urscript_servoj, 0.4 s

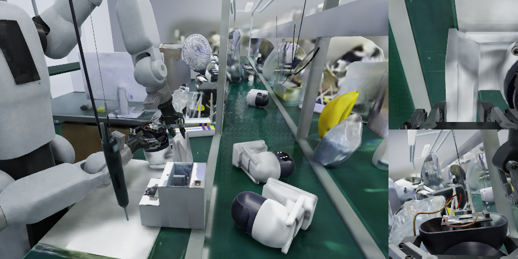R joints -50 77 -42 91 34 4 -10, 300 317 158, 24 97 2, 94 -23 -24, 96. L joints 114 78 -37 -119 -74 32 9, 410 302 144, 22 33 -92, -97 14 -18, 37. Camera 610 -473 517, -16 91 -39, 98 18 0
servoj([-0.8654, 1.3415, -0.7296, 1.5853, 0.5862, 0.0676, -0.1712]) # right
rq_move(14) # right
servoj([1.9859, 1.3678, -0.6529, -2.0727, -1.2993, 0.5652, 0.1630]) # left
rq_move(161) # left

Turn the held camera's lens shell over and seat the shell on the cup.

servoj([-0.7778, 1.3052, -0.8604, 1.7382, 0.1212, 0.0197, 0.0086]) # right
rq_move(118) # right
rq_move(255) # left
